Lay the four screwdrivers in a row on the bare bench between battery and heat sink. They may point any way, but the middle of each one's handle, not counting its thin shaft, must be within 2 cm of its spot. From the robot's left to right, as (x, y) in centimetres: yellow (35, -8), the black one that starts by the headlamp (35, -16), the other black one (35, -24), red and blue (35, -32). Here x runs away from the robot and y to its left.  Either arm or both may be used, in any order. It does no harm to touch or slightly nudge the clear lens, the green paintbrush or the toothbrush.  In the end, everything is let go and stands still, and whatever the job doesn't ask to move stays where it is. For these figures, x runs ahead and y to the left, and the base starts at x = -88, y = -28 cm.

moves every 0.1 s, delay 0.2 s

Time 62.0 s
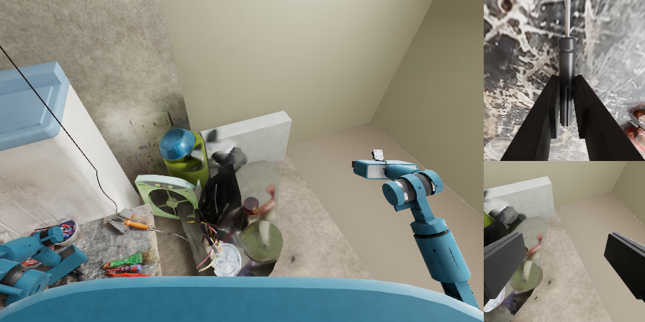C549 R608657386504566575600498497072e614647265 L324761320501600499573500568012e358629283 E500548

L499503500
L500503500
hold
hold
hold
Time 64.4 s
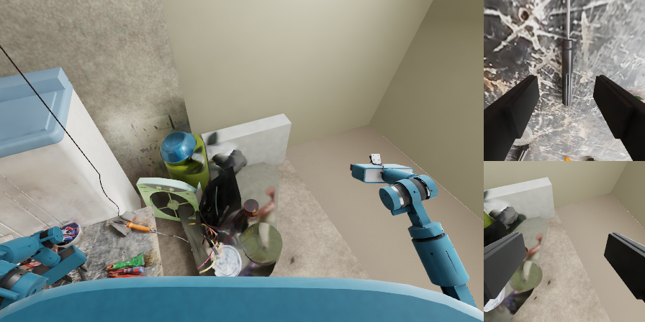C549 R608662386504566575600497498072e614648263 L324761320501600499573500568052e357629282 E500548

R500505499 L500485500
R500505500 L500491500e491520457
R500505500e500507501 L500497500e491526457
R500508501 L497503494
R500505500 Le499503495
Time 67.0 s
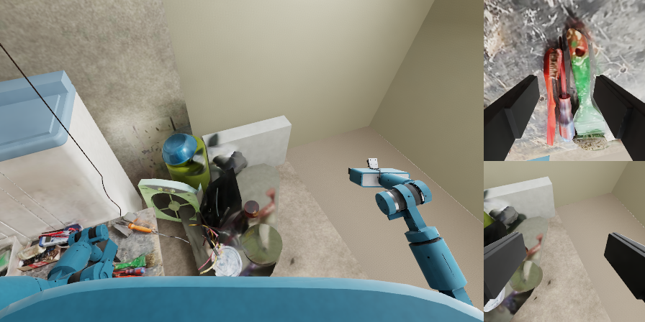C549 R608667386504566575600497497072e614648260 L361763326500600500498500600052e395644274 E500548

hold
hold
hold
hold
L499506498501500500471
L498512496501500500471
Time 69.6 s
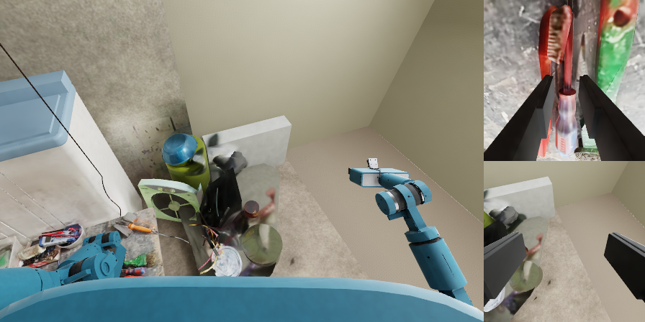C549 R608667386504566575600497497072e614648260 L367771325500600500493500600023e395642279 E500548

L503501500
L503501499
L503500499
L503500500
L502501500
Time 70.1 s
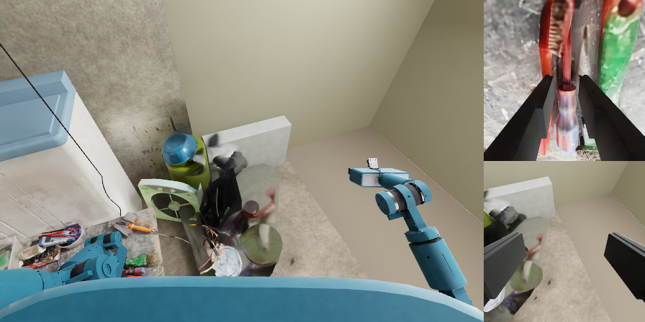C549 R608667386504566575600497497072e614648260 L369771325500600500493500600023e396642278 E500548

L502501499
L503500500
L503500500
L502500500
hold
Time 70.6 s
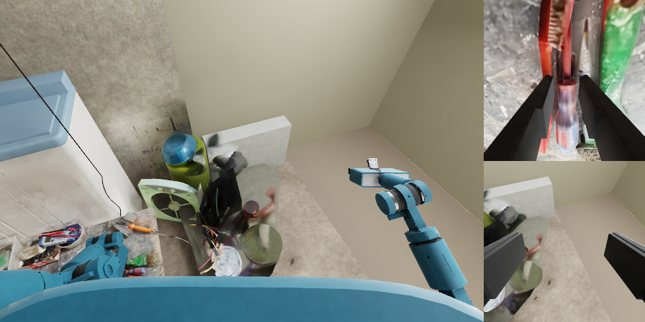C549 R608667386504566575600497497072e614648260 L370771325500600500493500600023e397643278 E500548

hold
hold
hold
L500501499500500500477
L500501499500500500477
L500500500500500500482
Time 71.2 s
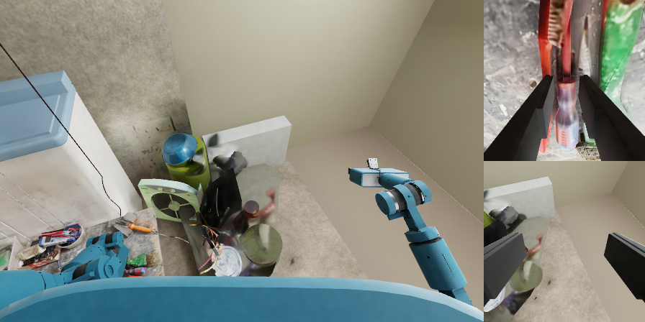C549 R608667386504566575600497497072e614648260 L370771325500600500493500600021e397643278 E500548

L500500500500500500482
L500500500500500500482
L500500501500504500490
L500500502500508500490
L500498503500507500490
L500496502500504500490
L500492501
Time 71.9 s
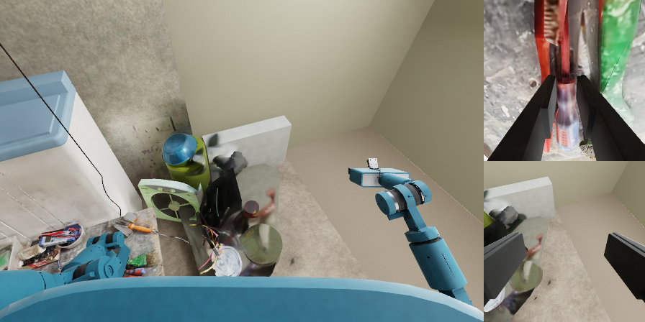C549 R608667386504566575600497497072e614648260 L371771325500600500499500600019e398643277 E500548

L500488500
L500486500
L500491500
L498492501
L495489503
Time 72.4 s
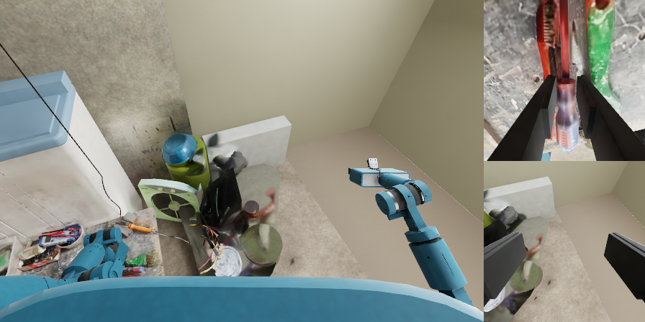C549 R608667386504566575600497497072e614648260 L370766326500600500502500600019e401645274 E500548

L494488504
L497493502
hold
hold
hold
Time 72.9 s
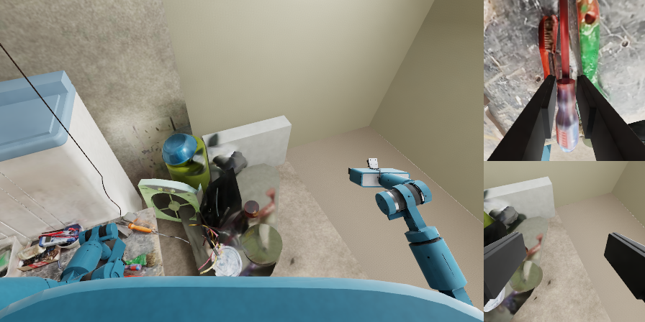C549 R608667386504566575600497497072e614648260 L369762327500600500502500600019e402645273 E500548

hold
L495497502
L490495505
L489494506
L490494505
L490498505500508500490
L488501506500516500490
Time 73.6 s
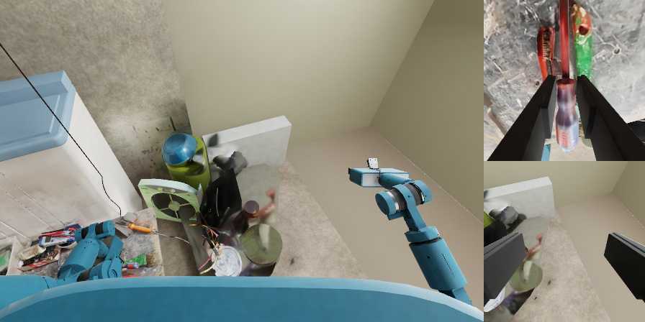C549 R608667386504566575600497497072e614648260 L366760328500600500502500600019e400644274 E500548

L486501506500518500490
L486501506500518500490
L486501506500517500490
L486501506499517500490
L486501506500518501490
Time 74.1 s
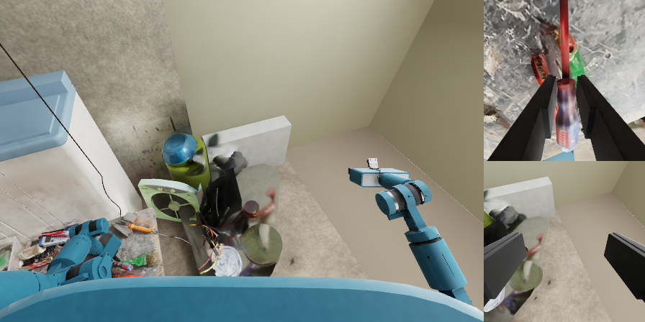C549 R608667386504566575600497497072e614648260 L360760331501600500531500595019e392642278 E500548

L486500507500518501490
L487501505500517500490
L486500507500517500490
L486501506500518500490
L485500507500518500490
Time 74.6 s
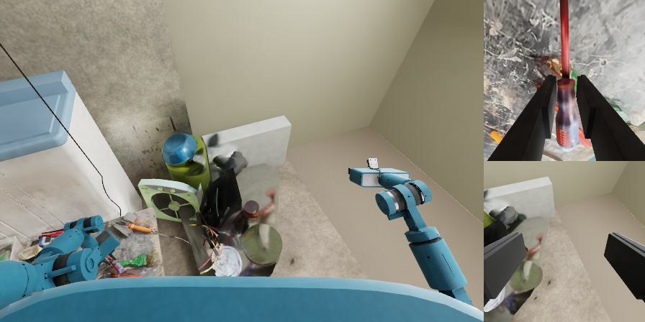C549 R608667386504566575600497497072e614648261 L353761334501600500561500579019e383637284 E500548

L485500506499517501490
L483499506499518501490
L487502507500518500490
L487502506500517500490
R500498500 L487502506500517500490
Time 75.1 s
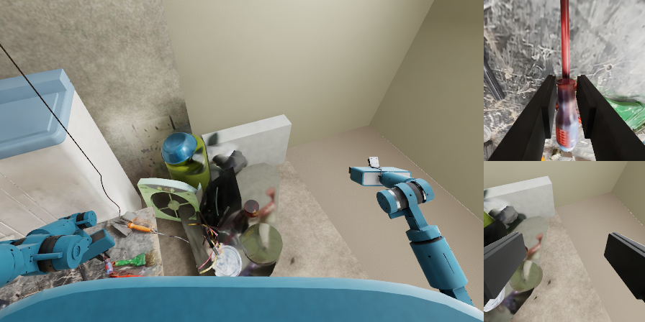C549 R608665385504566575600498497072e614648261 L346759337501600499584500554018e375628294 E500548

R500497500 L487502506500517500490
R500496500 L492502504500510500490
R500496500 L493504504
R500495499 L492504504
R500496500 L492506504
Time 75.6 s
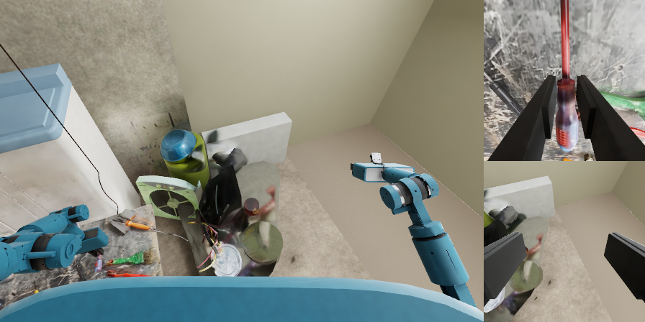C549 R608660386504566575600498497072e614647264 L341754340501600499595499531018e371626294 E500548

R499496500 L493505504
R499496500 L494504503
R500496500 L496504502
R500496499 L496505501
R500496500 L497506502
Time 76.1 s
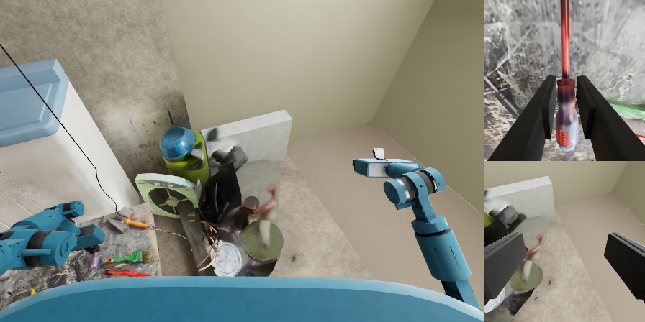C549 R608655386504566575600498497072e614646266 L338751342501600499595499531018e369624296 E500548

R500497500 L498506501
R500497499 L497505500
R500498500 L498505501
R500497500 L497504500
R500498500 L498504501
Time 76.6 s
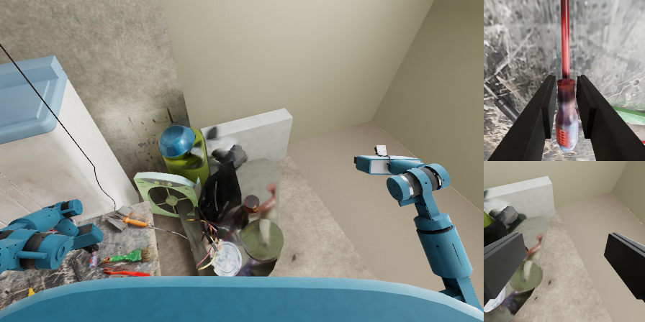C549 R608651385504566575600498497072e614645268 L336750342501600499595499531018e367623296 E500548

R500498500 L498503500
L499504501
R500498500 L499503500
L499503501
L500503500
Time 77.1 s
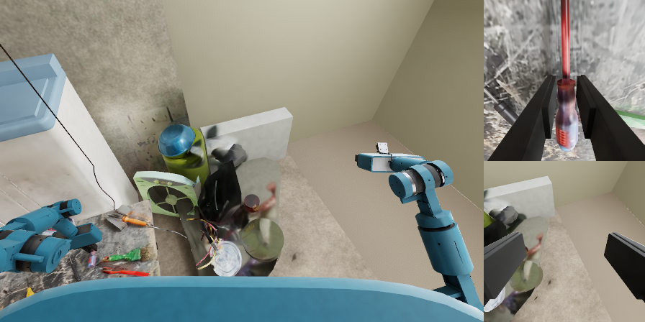C549 R608649386504566575600498497072e614645270 L336749342501600499595499530018e366623296 E500548

L500503500
L499503500
L499503500
L500503499
L500503500
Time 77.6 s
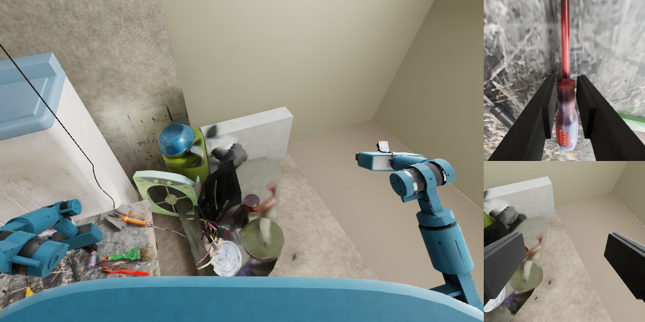C549 R608648386504566575600498497072e614644271 L336750342501600499595499531018e365623296 E500548

L499503500
L499503500
L500502500
hold
hold
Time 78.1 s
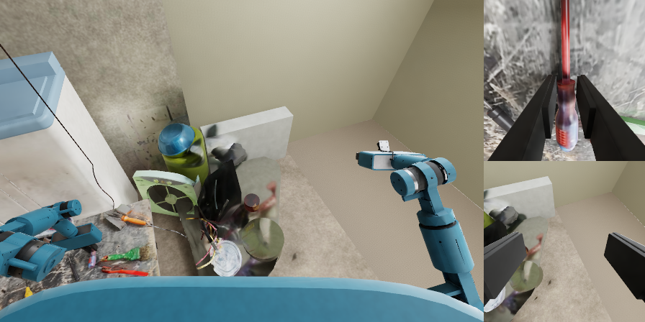C549 R608647386504566575600498497072e614644271 L336750342501600499595499531018e364623296 E500548

hold
hold
L500501500500499500514
L500501500500500500514
L500500500500500500509
hold
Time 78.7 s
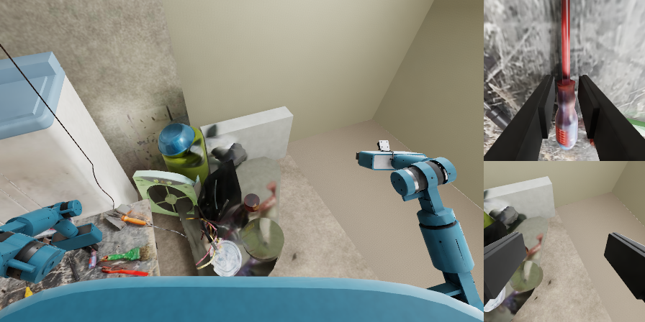C549 R608646386504566575600498497072e614644271 L336750342501600499595500531027e364622296 E500548

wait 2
L500494500
L500488500
L500485500
L500485501
L500485501
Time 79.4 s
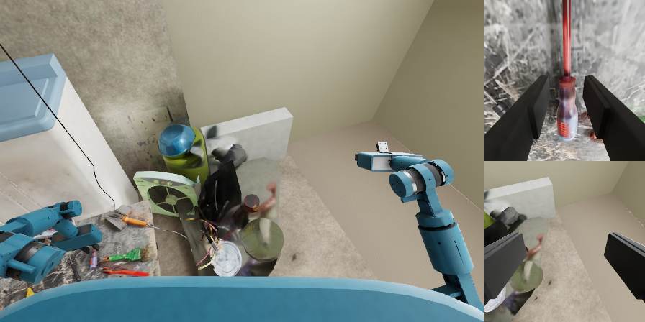C549 R608649386503566575600498497072e614645270 L336750342501600499595500531031e364623296 E500548

R500503499 L500485500
R500504499 L500485500
R500505500 L500485500
R500505500 L500485500
R500505499 L500485500
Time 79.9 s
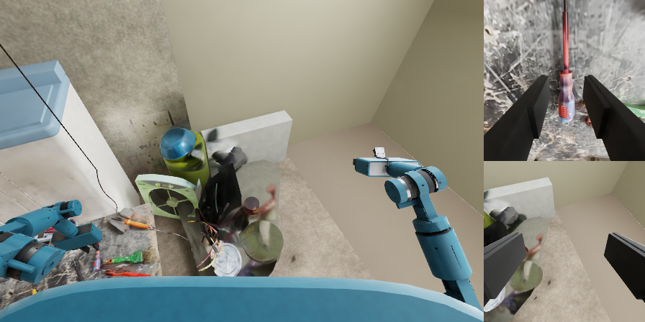C549 R608655386504566575600497498072e614646267 L335750342501600499595500531031e364624295 E500548

R500505500 L500484500
R500505500 L500485500
R500506500e499496493 L498494497e499494499
R500505500e499496494 Le504485514
R500502499 L500496502
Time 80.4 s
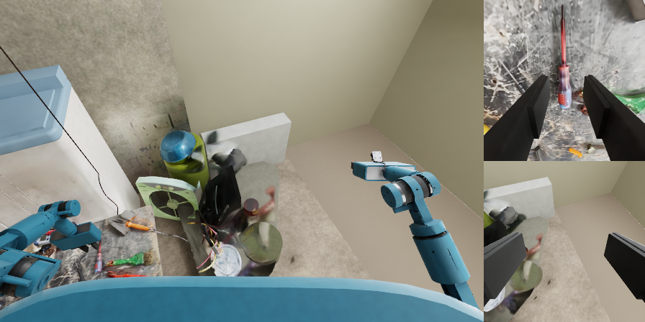C549 R608660386504566575600497498072e614647264 L335748342501600499595500531031e362628288 E500548

R500503500
R500504501
R500503500
hold
hold
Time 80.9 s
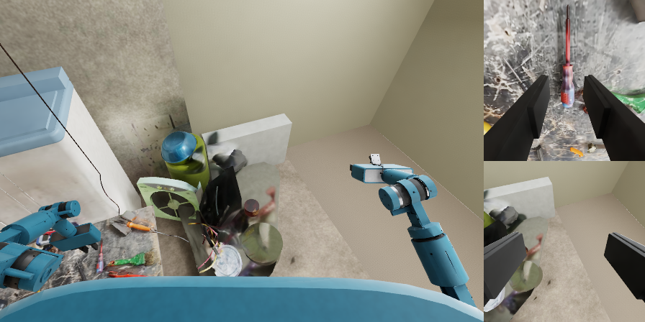C549 R608662386504566575600497498072e614647263 L335749342500600499595500531031e363626291 E500548

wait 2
L505501500500501499500e502502498
L518506502502504498500e507509493
L535512504504506496500e515518485
L547516502505507494500e522524480
L549516499506508495500e529528474
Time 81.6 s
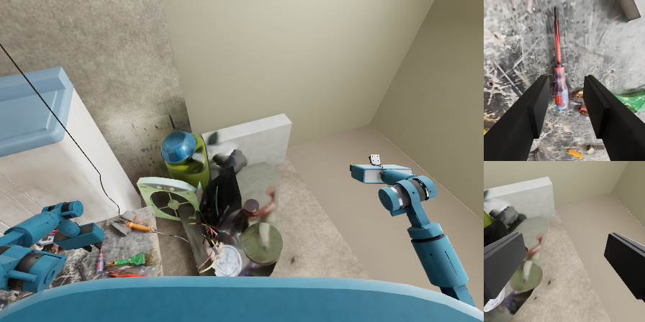C549 R608662386504566575600497498072e614648262 L340750343502600501596497527031e365629288 E500548

L545515492506506497500e536532465
L534513480506503499500e540532458
L517510466505501501500e544530452
L499509447502498505500e547525450
L484506429499494508500e548520448
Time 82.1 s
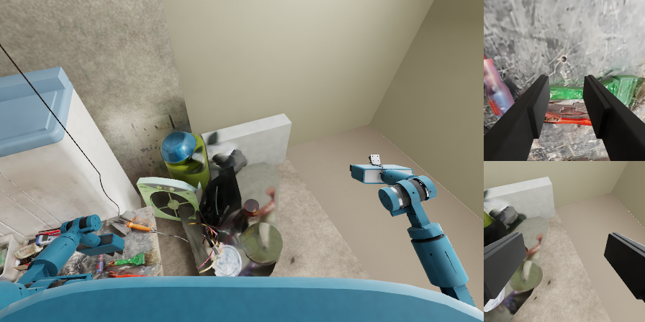C549 R608662386504566575600497498072e614648262 L360757339508599512598490515031e382644271 E500548

L474503411496492509500e547514449
L469499399492492511500e544508453
L470494395490492511500e539503458
L475489403490492509500e532500465
L482488422491494507500e524499475
